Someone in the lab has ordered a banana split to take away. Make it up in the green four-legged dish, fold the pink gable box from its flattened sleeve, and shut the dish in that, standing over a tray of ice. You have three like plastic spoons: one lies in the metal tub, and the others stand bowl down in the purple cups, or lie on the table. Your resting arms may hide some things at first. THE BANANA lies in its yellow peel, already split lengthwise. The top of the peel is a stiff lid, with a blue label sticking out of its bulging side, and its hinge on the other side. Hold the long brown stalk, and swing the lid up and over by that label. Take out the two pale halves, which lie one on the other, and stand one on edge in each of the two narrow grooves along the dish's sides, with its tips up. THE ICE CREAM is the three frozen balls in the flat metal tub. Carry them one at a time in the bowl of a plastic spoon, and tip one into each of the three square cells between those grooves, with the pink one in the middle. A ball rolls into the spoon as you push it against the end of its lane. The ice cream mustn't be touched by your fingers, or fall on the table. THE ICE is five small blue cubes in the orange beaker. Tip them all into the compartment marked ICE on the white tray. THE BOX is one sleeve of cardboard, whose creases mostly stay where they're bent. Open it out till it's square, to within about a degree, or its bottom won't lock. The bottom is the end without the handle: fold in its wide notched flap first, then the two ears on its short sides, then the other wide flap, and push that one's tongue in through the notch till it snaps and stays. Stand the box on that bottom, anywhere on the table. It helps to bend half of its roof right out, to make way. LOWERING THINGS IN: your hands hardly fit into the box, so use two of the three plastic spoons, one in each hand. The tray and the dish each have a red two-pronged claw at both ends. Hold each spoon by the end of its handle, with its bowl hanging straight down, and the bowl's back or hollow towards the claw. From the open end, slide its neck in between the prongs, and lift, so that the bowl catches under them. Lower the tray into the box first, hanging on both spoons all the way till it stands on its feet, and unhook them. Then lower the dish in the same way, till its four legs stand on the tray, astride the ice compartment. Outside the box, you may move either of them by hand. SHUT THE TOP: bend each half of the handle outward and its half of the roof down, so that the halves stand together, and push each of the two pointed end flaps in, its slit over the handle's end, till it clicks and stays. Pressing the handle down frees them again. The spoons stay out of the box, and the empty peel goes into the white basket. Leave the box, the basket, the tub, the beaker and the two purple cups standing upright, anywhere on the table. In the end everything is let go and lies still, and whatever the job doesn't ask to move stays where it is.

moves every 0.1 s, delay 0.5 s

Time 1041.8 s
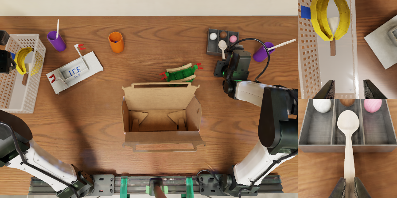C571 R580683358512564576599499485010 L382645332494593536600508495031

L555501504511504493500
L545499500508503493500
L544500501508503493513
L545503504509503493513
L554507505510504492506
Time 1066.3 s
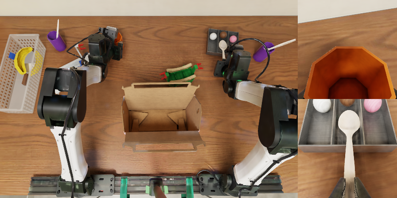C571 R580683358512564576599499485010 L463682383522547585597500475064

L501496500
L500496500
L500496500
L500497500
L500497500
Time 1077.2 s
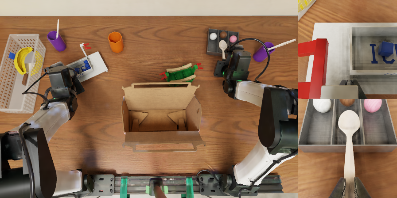C571 R580683358512564576599499485010 L419676331466570563589501547006

L539497495501517501495
L541497495501517500495
L541497495502517500495
L533497495502514500495
L531498494501514500495
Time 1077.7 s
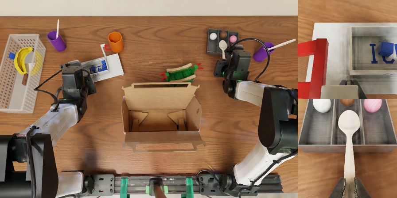C571 R580683358512564576599499485010 L435676333481569569597501526006

L529499493501513500495
L527499493501512500495
L525501493501511500495
L521504493500509500494
L519506493500508500495
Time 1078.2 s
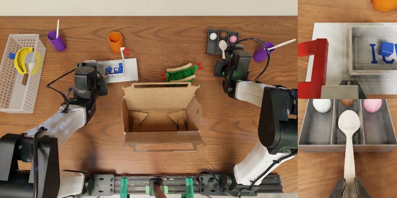C571 R580683358512564576599499485010 L447676334493569572600500509006

L514510492499506501495
L510514491498505501494
L508516489497504501495
L507517489497504501495
L507516490498504501495
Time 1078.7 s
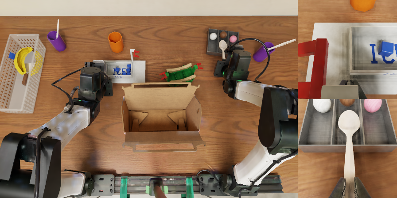C571 R580683358512564576599499485010 L454675334501568574600500500006

L507515490498503501495
L507514489497503501495
L507512489498503500495
L506510490498503500530
L506509490498503500531
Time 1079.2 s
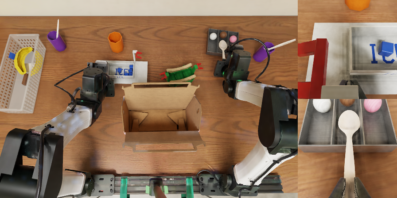C571 R580683358512564576599499485010 L456677335502567574600500498006

L506510489497503501519
L505510489497503501500
L505510489497503501500
L504509490497502501500
L504506493
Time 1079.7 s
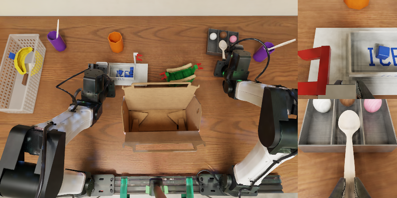C571 R580683358512564576599499485010 L456678335502567575600500497025

L502502497
hold
hold
hold
R500497501498500501491 L498490488
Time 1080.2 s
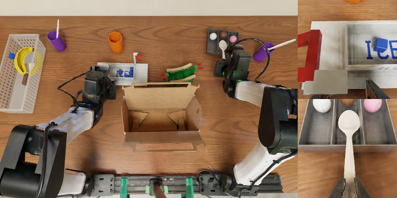C571 R580683358512564576599499485010 L457680333504568573600500495035

R500494502495500501491 L498480477
R500491503493500502491 L498469472
R500491503492500502491 L496460477504500499500
R500490503492499502491 L492461476503499499500
R500491503493499503491 L490464477
R500491502493499503491 L488463478501498499500
R500491502492499503491 L486464478
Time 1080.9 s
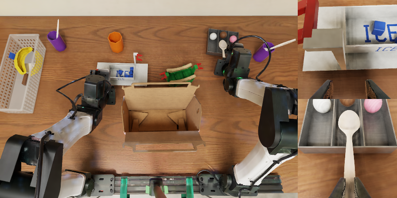C571 R580682359512567574599499485010 L457679326504571570600501494035

R499491503492499503491 L485459483501497499500
R500494507496499503491 L491449487503497499500
R501498511 L496445488503497498500
R502500514 L499446487504497498500
R502500515 L503448485503496498500
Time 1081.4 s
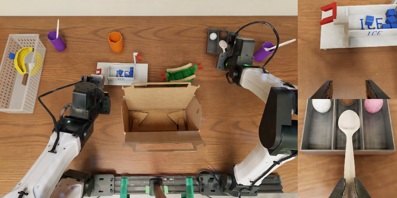C571 R580678360510576564599499486010 L454667311503575567600501494035

R502499515 L507449483502495498500
R503499515 L508450483502494499500
R503499514 L510452483502492499500
R503499513 L512454482501491499500
R502499512 L513456483501490498500
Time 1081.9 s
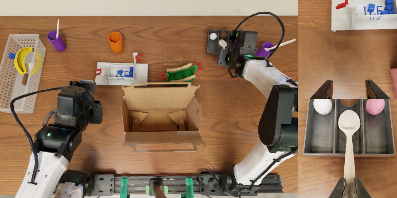C571 R580676363509579561599500486010 L452653300503579561600501495035

R502500510 L518461486501488498500
R502500509 L523466487501487498500
R502499508 L526472489500487498500
R502502504503500500491 L529481497501486497500
R501505501506500500491 L533488503502486496500
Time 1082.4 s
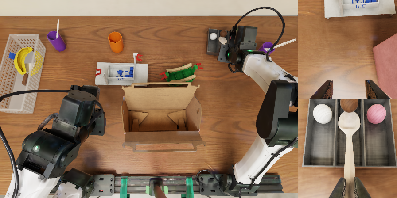C571 R580676366508579561599500486010 L459641289502584555600502493035

R500509496508500499491 L528493506502487496500
R500513489507500499491 L522494507503488497500
R500508489507500499491 L511491507504490497500
R499504489508500499491 L505487507505493497500
R499503488508500499491 L500487507505494497500
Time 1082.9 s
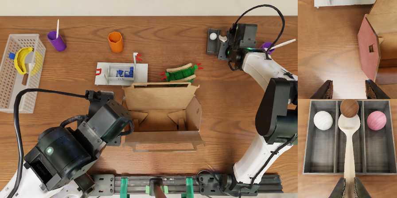C571 R581676369509577563599500486010 L472634281499588548600503495035

R499502488508500498491 L500487506505496498500
R499491490505500499491 L500488506505496498500
R499482492 L500488506505497498500
R499476494 L499490505504497499500
R499477498 L499494503
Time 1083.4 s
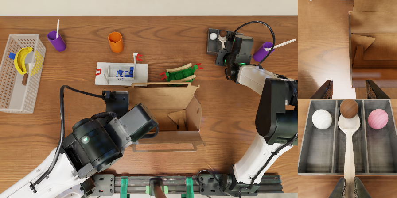C571 R581682367509567574599501486010 L479636281496589545600503503035

R499477499503500499491 L499497502
R499479499
R499477500503500499491
R500474501504500499491
R500473502504500499491
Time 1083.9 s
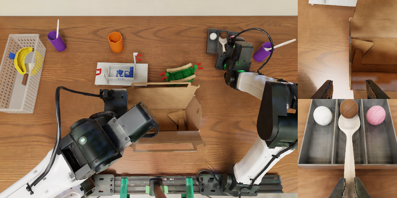C571 R580680365509565575599501486010 L479634283496587549600501506035

R500473502504500499491
R500474503504500499491
R500476505505500499491
R500477506505500499491
R501478506505500499491
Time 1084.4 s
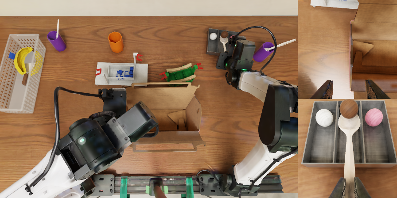C571 R580678363509566574599501486010 L479633283496587549600501507035

R501478506505500499491
R500478506505500499491
R500481506505500499491
R501487505503500499491
R501495502
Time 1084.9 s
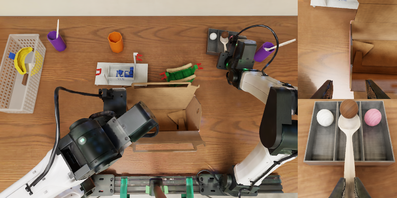C571 R580677363509567574599501486010 L479633283496587549600501507035

hold
hold
hold
hold
hold
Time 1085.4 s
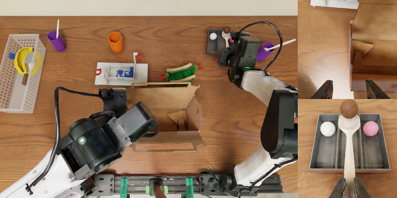C571 R580671364510564576599501486010 L479633283496587549600501507035

L501510502
L501521503
L500521502
L496526500498501502500
L498525501
L496526500
L494520499
L494517500
